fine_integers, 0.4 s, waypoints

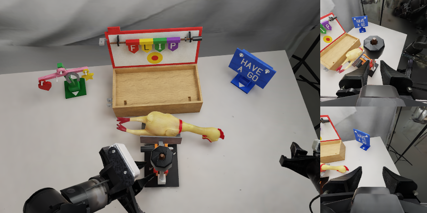R 234 -357 279, 75 -20 -63, -26 -97 -1, 52. L 205 56 319, 34 -69 -64, -89 -45 1, 27. Camera 94 30 899, 43 -4 -90, -9 -100 0
23427,-35741,27905,27217,-3576,12959,5159,20457,5608,31910,21334,-13053,9846,2708

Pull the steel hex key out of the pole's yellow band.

23220,-35858,28292,27091,-3502,13106,5324,21058,4987,30274,21511,-13029,9973,2578
